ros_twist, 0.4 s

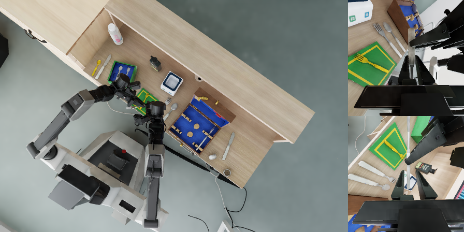R 481 -13 135, 36 58 -73, 49 55 68, 27. L 463 14 125, 6 -92 -39, -59 -35 73, 15. Camera 355 -239 1499, 10 6 -99, 51 -86 0

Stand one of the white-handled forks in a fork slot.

right_twist: {linear: {x: 0.000, y: -0.001, z: 0.000}, angular: {x: -0.01, y: 0.00, z: 0.00}}
right_gripper: {position: 0.000}
left_twist: {linear: {x: 0.001, y: 0.000, z: 0.000}, angular: {x: 0.00, y: 0.00, z: 0.00}}
left_gripper: {position: 0.000}
